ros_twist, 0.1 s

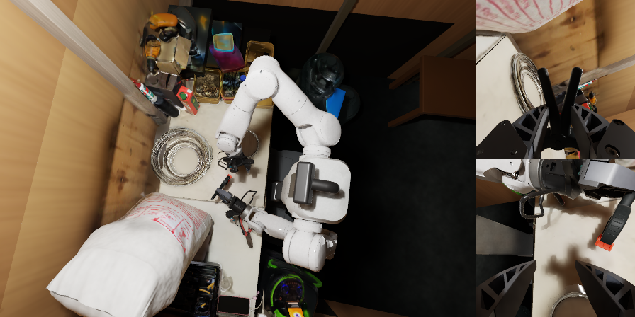R 250 -64 179, -32 40 -86, 94 4 -33, 51. L 356 63 127, 90 -43 0, -15 -32 94, 30. Camera 247 69 1360, 3 -15 -99, -99 -17 0

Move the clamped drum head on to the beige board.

right_twist: {linear: {x: 0.002, y: -0.319, z: -0.248}, angular: {x: -0.69, y: -0.63, z: 0.66}}
right_gripper: {position: 0.052}
left_twist: {linear: {x: 0.000, y: 0.000, z: 0.000}, angular: {x: 0.00, y: 0.00, z: 0.00}}
left_gripper: {position: 0.000}
